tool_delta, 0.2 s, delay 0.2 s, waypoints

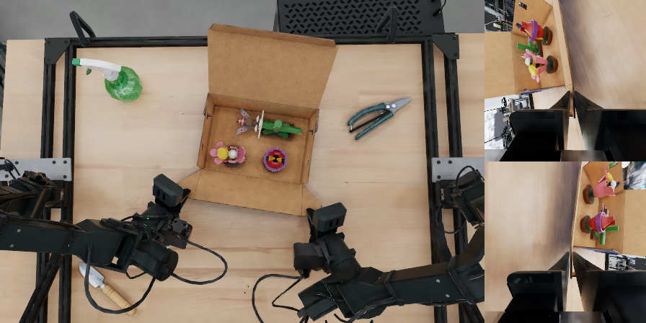R 133 798 -42, -34 65 68, -4 -74 68, 4. L -148 799 2, 52 66 55, -25 72 -64, 5. Camera 847, -2 100 9, 100 2 0

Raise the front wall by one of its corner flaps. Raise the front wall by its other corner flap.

R498512500512502506496 L498488499488503494495
